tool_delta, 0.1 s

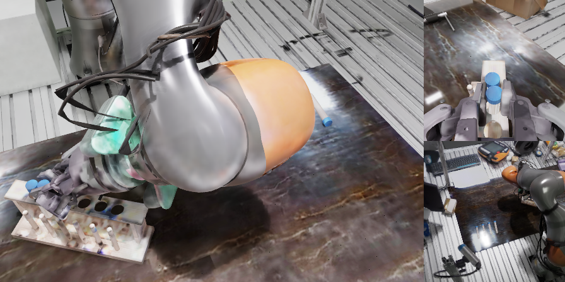R -263 496 342, -80 57 17, 20 0 98, 19. Camera 607, 0 75 66, 100 0 0

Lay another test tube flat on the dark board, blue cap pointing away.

R513500489500500500482
